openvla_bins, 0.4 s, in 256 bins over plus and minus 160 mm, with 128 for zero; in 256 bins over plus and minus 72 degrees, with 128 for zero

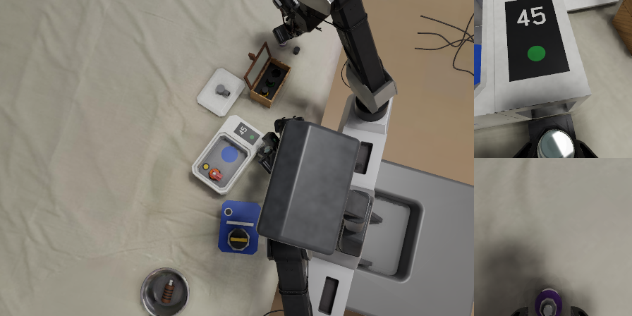R 153 -386 1082, -16 -12 98, 87 -48 8, 29. L 96 -20 1018, -26 -10 96, 73 -68 13, 24. Camera 1062, 0 -18 -98

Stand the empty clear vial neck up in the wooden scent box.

104 153 68 107 109 120 80 127 122 98 129 129 127 29
